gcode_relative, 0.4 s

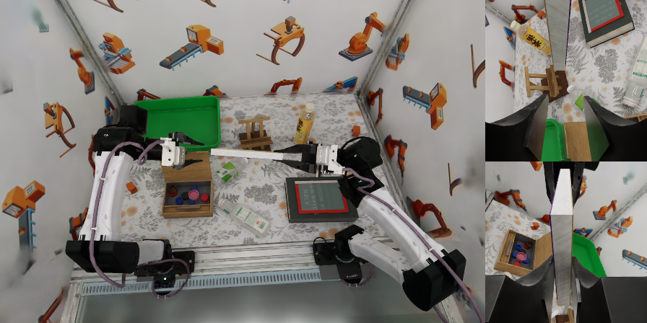R 181 -73 363, 5 99 15, 81 -12 58, 17. L 227 142 332, 7 -95 -32, -83 12 -54, 41. Camera -193 27 950, 52 -1 -85, -5 -100 -2

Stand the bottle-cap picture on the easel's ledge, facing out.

T1 G91 G1 X0.0 Y0.0 Z0.0 A0.0 B0.0 C0.0 S0.0
T2 G91 G1 X0.8 Y-1.7 Z-1.4 A0.1 B0.1 C-0.3 S41.7
